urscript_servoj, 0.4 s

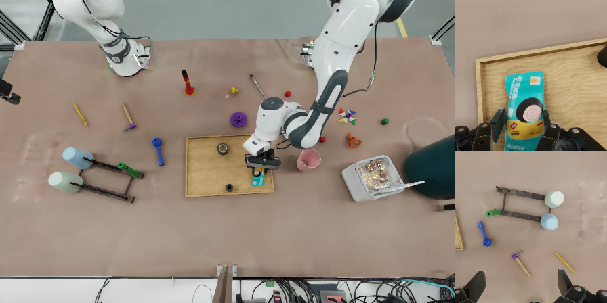R joints 2 1 -3 -82 0 80 3, 537 -529 501, -8 -1 -100, -4 -100 1, 85. L joints -30 39 -3 -107 49 163 -70, 591 148 22, 39 -3 -92, -10 -99 -1, 47. Camera 829 28 933, -34 -2 -94, 0 100 -2
servoj([0.0345, 0.0181, -0.0557, -1.4337, 0.0076, 1.3973, 0.0551]) # right
rq_move(0) # right
servoj([-0.5218, 0.6787, -0.0574, -1.8732, 0.8578, 2.8482, -1.2284]) # left
rq_move(115) # left

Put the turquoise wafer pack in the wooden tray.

servoj([-0.5400, 0.6926, -0.0370, -1.8565, 0.8707, 2.8632, -1.2670]) # left
rq_move(117) # left
